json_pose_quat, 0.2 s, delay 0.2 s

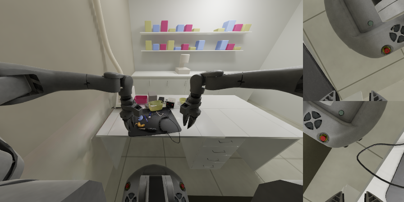R 325 -228 179, 0 0 -100, 85 53 0, 23. L 305 170 179, 0 0 -100, -88 47 0, 36. Base. Camera -118 26 646, 86 0 -50, 0 -100 0
{"right": {"position": [0.325, -0.228, 0.179], "rotation": [0.001, -0.485, -0.875, 0.002], "gripper": 0.023}, "left": {"position": [0.305, 0.170, 0.179], "rotation": [0.000, -0.515, 0.857, 0.001], "gripper": 0.036}, "base": [0.000, 0.000, 0.000]}

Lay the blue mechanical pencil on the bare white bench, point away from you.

{"left": {"gripper": 0.037}, "base": [0.020, 0.000, 0.000]}
